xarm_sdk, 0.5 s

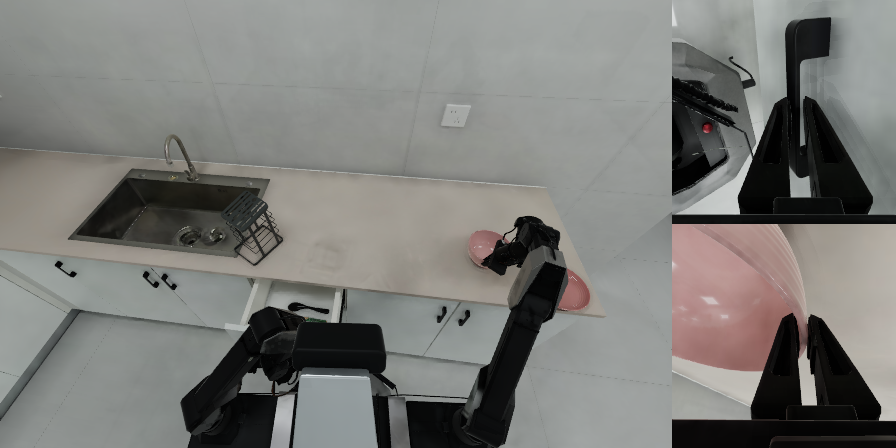R 448 -469 68, 32 24 -92, -86 47 -18, 5. L 192 201 -125, 49 21 -85, 87 -11 47, 8. Camera -97 -12 903, 64 4 -76, 4 -100 -2
right.set_servo_cartesian([447.6, -469.4, 67.7, -169.1, 20.9, -114.8])
right.set_gripper_position(48)
left.set_servo_cartesian([191.8, 200.7, -124.7, 150.9, -13.7, 90.2])
left.set_gripper_position(74)

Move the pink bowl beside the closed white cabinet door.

right.set_servo_cartesian([435.8, -373.3, 103.2, -168.0, 20.9, -102.2])
right.set_gripper_position(0)
left.set_servo_cartesian([296.4, 190.7, -127.8, 143.0, -12.0, 93.2])
left.set_gripper_position(0)
